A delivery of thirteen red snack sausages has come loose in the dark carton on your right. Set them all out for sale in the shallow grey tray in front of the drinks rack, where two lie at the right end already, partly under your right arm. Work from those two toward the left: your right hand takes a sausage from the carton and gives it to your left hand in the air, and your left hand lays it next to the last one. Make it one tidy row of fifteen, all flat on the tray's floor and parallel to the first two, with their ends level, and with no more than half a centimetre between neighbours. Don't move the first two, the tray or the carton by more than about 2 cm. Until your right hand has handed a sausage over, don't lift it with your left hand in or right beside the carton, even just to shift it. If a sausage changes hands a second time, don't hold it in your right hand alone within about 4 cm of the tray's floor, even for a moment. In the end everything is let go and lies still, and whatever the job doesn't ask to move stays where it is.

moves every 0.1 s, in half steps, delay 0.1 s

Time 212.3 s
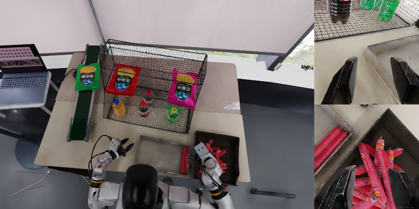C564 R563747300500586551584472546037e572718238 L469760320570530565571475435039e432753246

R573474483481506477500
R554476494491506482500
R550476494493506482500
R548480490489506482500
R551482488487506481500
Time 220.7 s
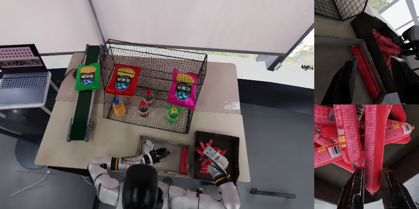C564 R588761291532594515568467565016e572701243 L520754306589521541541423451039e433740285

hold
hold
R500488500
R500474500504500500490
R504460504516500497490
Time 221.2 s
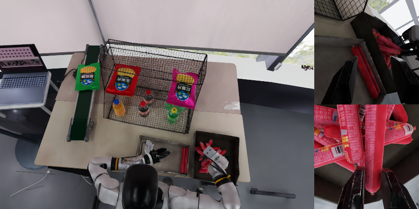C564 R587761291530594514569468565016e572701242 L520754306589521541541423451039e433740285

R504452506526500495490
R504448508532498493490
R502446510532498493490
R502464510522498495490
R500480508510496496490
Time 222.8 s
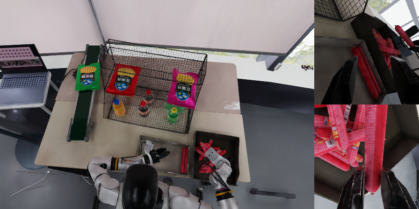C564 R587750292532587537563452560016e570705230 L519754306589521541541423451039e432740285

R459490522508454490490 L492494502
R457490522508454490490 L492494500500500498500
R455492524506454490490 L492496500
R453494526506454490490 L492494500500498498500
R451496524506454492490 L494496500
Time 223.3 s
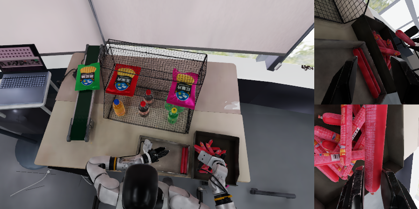C564 R578747297524583551537444574016e569706227 L518753307589521541541423450039e431739285

R451500522506454492490 L496498498500496498500
R449502522506454492490 L500504498e501514488
R449504522506456492490 L502504498
R447506522506456492490 L504504498502498500500
R447506522506456492490 L504506498
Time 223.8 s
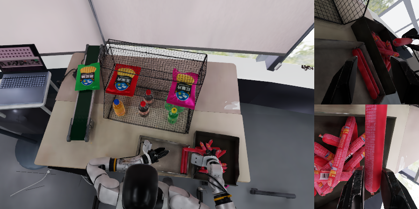C564 R568747302511578561505438578016e569705227 L518752306588519543541423451039e431740283

R447508522506456492490 L504508496
R449506522506456492490 L504508496
R447506522506456494490 L504510496
R447508522506456494490 L506510496500498500500
R449508522506456494490 L506510494
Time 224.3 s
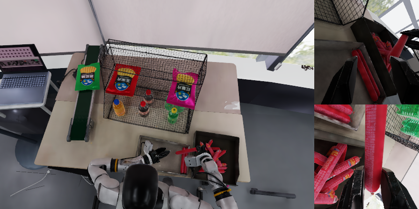C564 R556748308494575566473435571016e570704232 L519753306588519544541424450039e432741283

R449508520506458492490 L504510494
R451508518506458492490 L502508496
R451508518506458494490 L500508496
R455510518506458494490 L500506496
R455508518506458494490 L500504496
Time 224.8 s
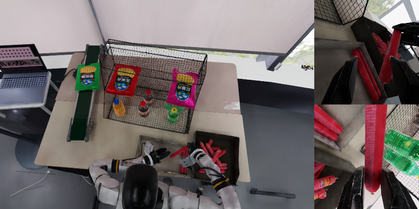C564 R545749312477573564446436554016e572701241 L520753306588518545541424450039e433743283

R457508516506458494490 L500504496
R459506516506460494490 L500504496
R463506514506460494490
R467504514506462494490
R478502509506474496490
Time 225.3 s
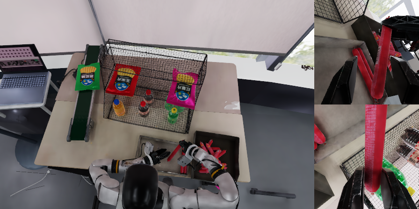C564 R535752315461573556427438530016e571696252 L520754305588519545542424450039e433743282

R482500509506478498490
R482500507506478498490
R482502507504478496490
R490502504502486498490
R490500504502486498490
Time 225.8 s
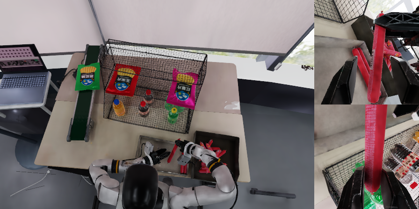C564 R530753316454573550420441512016e568694258 L520754305588519544542424450039e433743282

R490500504502484498490
R486502505504480498490
R488500507504482498490
R494498506504490500490
R500494506
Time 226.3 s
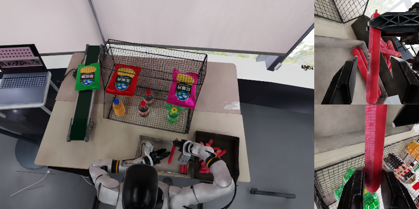C564 R527754317449574544418443499016e567693262 L520754305588519544542424451039e433743282

R502494506
R502494506
R502494506
R502494506
R500494504
R500496504
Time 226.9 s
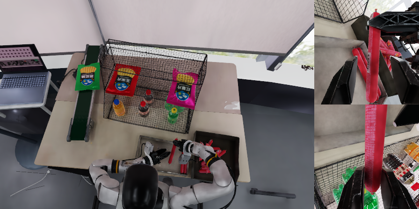C564 R528754317448573544418443498016e566693263 L520754305588519544541424451039e433743282

hold
hold
hold
hold
hold
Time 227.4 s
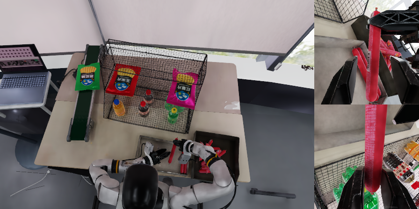C564 R528754317448573545418443498016e566693263 L520754305588519544541424451039e434743282

hold
L512502503504500498500
L524506507508498498500
L533510515512498497500
L533512519512498497500
L529512519508498500489
L525508517506498500489
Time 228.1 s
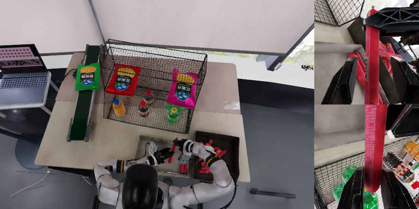C564 R528754317448573545418443498016e566693263 L526755307588514546540425447036e439746283

L513504511504498502476
L504502508502500502480
L500500506502500502490
L500500504502500500494
L500500504500500500494
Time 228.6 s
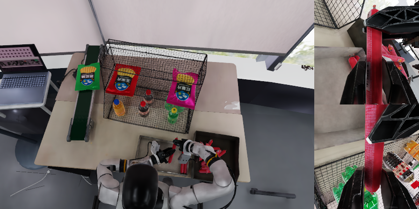C564 R528753318448573545418443498016e566693263 L528756308587513547540426446016e442747284

L500500504500500500494
R500500498498500500514
R500500498498500500509
R500500498500500500505
hold
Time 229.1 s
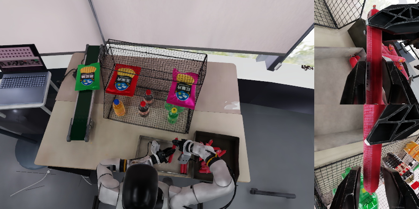C564 R527753317448573544418442499025e566693263 L528756308587514546540427446016e442747284

hold
hold
R512488491498504498512
R523476483498508500512
R529478479494520500506 L500500498498498504490
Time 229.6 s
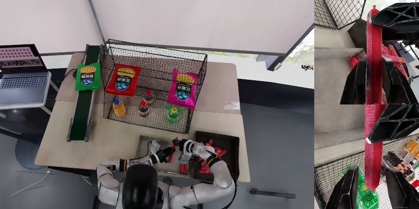C564 R529752317449573546418443500032e567693261 L528756309587514547540426446016e442746284

R529488481488530503500 L500502496496498506490
R527494481486538503500 L502504494493496512490
R529494479486540503500 L502508492489494517504
R529494477488540503500 L503510488485490521500
R529494477488540503500 L505514486483488525490
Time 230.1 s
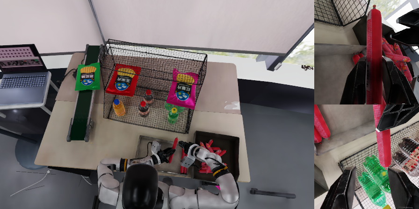C564 R538749313462576553421444526036e571697249 L528757308584523549548428451016e443746285

R529496475488540503500 L505516488483488527490
R529498475488540503500 L505518488483488529504
R531500471488540503500 L505522488481488531500
R531502469488540503500 L507524488479486531490
R532504466488540503500 L506528492478484535490
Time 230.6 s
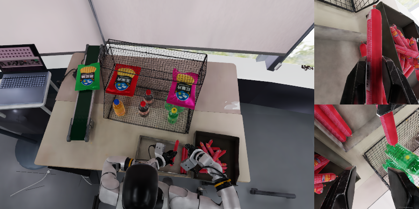C564 R546748307479580556435446554036e572703239 L530760305573546551567434465016e451746287

R530506467486540501500 L506530494478484535504
R532506464486540501500e493502468 L504532494478484537500
R530506465486540501500 L504534494478484537490
R532506466488542503500 L506542496483486529490
R531506469488542503500 L508550498489490521504e531514477
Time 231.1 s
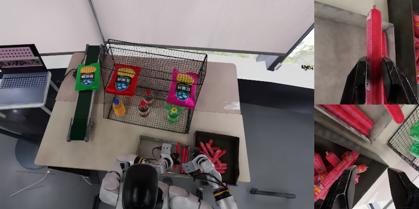C564 R553749300496585553457451576036e570705231 L533766303553569549584449482016e463744289

R532508464486542501500 L506548500495494512500e517520473
R530510465486540501500 L506538502500498506490
R521508475492528500500 L504520504
R517508479492524500500 L506514500502500500504
R517508479490524500500 L508512496
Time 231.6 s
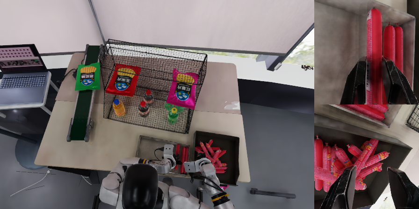C564 R560750295509588547481455587036e569706227 L533774304546575548588454487016e466747285

R517508477490524500500 L508514496500502500490
R511508481492518500500 L506510496e503512484
R509506484492516500500 L504506494500502502504e503512482
R511508483492516500500
R511508483492518500500 L502498500502500500490
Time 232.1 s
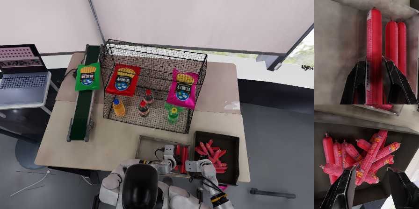C564 R563750292515590541495459591036e569706227 L534776303546575547588454487016e467748283

R513508483492518500500
R509508484492514500500 L502502496500500500504
R505508488494508500500
R502506492494504500500 L500502496500500500490
R500506492
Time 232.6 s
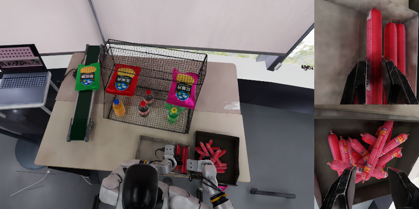C564 R565751290519591537505461592036e569706227 L534776303546575548588454487016e467749283

R498506492 L500500498500500500504
R500506494
R500504496 L500498500500500500490
L502498500
L502498500500500500504
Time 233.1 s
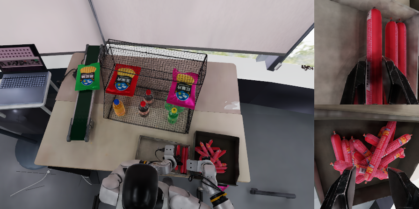C564 R565751290519592535505463593036e569705228 L534776303546575548588454487016e467749282

hold
L498500502502500500490
hold
R506502504500506498500 L500500494500500500504
R514502509498512496500 L501500488500498502500
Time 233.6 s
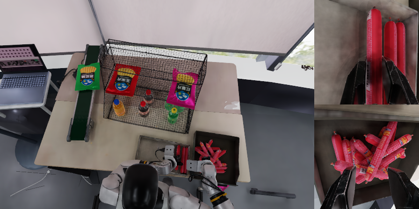C564 R565752290519592535506464593036e570705229 L535776303546575548588454487016e467749282

R523504513496522496500 L501502488500498502506
R529506517496530496500 L502502492
R529510515496536496500 L500502496498498500514
R529510513496538494500 L502500498498500500505
R526512507496538494500
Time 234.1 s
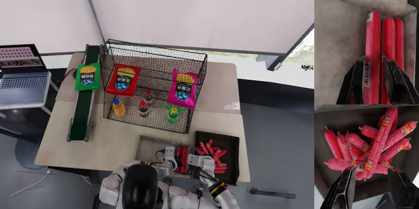C564 R569753293528592527519467592036e571702238 L535775301545575549588455487022e468749282

R524512505496538494500 L500502498
R518512503496534496500 L502496498
R516510501496530498500 L504492498
R512510497498526498500 L508492498500500500507
R510508500498524498500 L514494495500500500507
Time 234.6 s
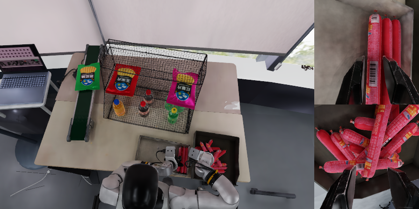C564 R572756294537592515539470587036e571697250 L536774301545575549588455487022e469749282

R506504500500516498500e493488520 L510498498e512498497
R506502502500514498500 L506500502
R506502504502516498500 L506500502
R506504506500520498500 L506498502
R506504506500522498500 L502496502
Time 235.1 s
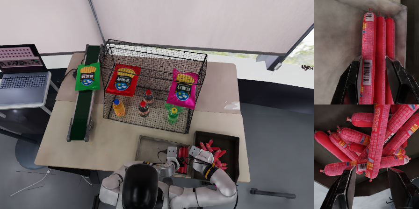C564 R574758293541591508548471583036e569694256 L538774300545575548588455488027e471748281

R506512506500516498500 L496488502
R508520506502512500500 L492480502
R510522508504506502491 L492468502504504492500
R511518512506502502491 L494460500507508484500
R507508512506500500490 L496454500511512475511
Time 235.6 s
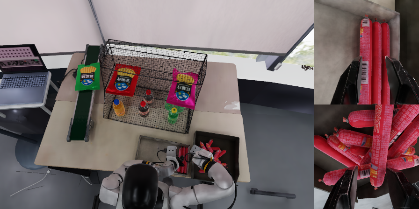C564 R576762293542591503555472578030e567693261 L537770301548573549587453486027e470748283

R504502508504500500493 L498448502515516469511
R502498506502502500482 L498464502509510478506
R502496506502502500485 L502482500503504488500
R502496504502502500491 L502494500
R502496504502502500492
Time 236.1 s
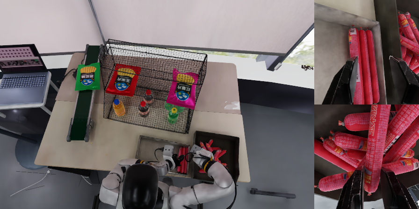C564 R576763294542591503555471578016e567694262 L537763301561562549578442477038e464748284

R502496504502500500492
R502496504
hold
R506486504504500500490
R510474504506500500490
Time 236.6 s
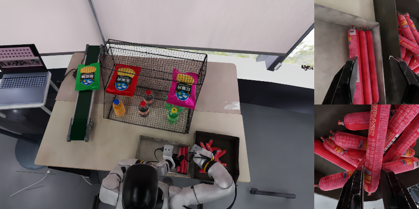C564 R576763294541591503556471578016e568694260 L537762301561562550578441477038e464748284

R512466501514498497490
R512468499518498495490
R508472500518498495490
R504482502512496495490
R502482506512496497490
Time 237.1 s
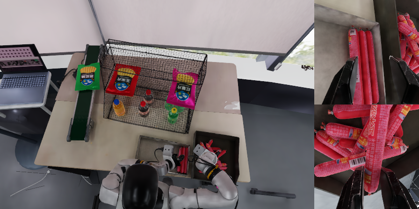C564 R578757294542590512557463573016e570696252 L536762301561562550578441477038e464748284

R502482506512496497490
R502478508514496497490
R500478508514496495490
R500476508514498495490
R500480506512498495490
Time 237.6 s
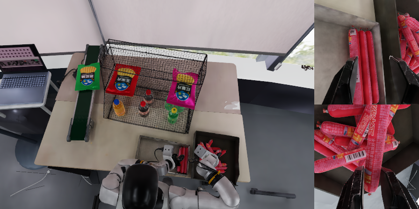C564 R579754294542588520557457570016e572698248 L536763301561562550578441477038e464748284

R500488506508498498490
R500492506
R500496506
R500496506
R500498504
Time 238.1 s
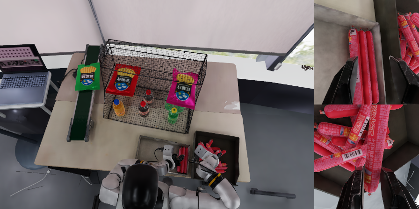C564 R579752294543587524556454569016e572699246 L536763301561562550578441477038e464748284

R500498502
hold
hold
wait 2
R496498502500492500490 L492496502502502498500
R492496504500486498490 L486492505506504494500
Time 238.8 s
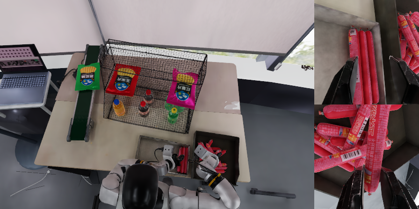C564 R579752294543587524555453569016e572699245 L536762302561561550578441477038e463748284

R480492511502472498490 L478486505507506488500
R475488517504464498490 L476482505509506484500
R469486519506458498490 L474478505509506482500
R465484524508454498490 L474476505509508482500
R463486524506452498490 L476478505509508482500
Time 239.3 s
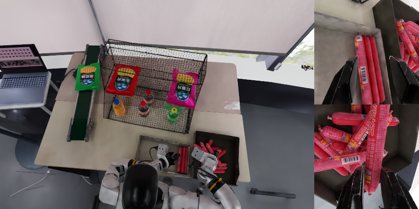C564 R575751296538586535538451579016e572700241 L530760303568553551571436471038e454749284

R461490524506452498490 L480480503509508482500
R459492524504452498490 L482482501509506482500
R459494522504452498490 L482482503509506482500
R457496520504452498490 L484484503509506484500
R459498520504454498490 L486486503509506484500
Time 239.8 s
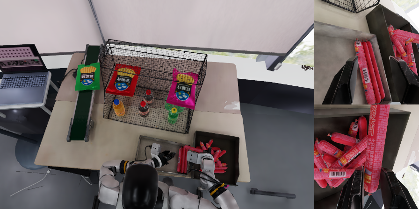C564 R566748302523583550507447585016e571701236 L525757304576540550561430464038e444749282

R457500520504454498490 L488488503509504484500
R459500520504454498490 L488488503509504484500
R457502518502454498490 L488488503509504486500
R457506518502454498490 L488490501509506486500
R457506518502456500490 L490492500509506486500
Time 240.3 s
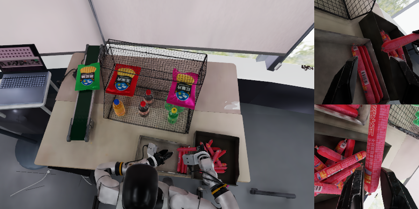C564 R557748307506581559476444579016e571701236 L522755305582528550551426457038e438748279

R459506518502456500490 L490494500507504486500
R457504516502456500490 L492498502507504488500
R457504516504456500490 L492498502507504488500
R457504516504456500490 L494500502506502492500
R459506516504456500490
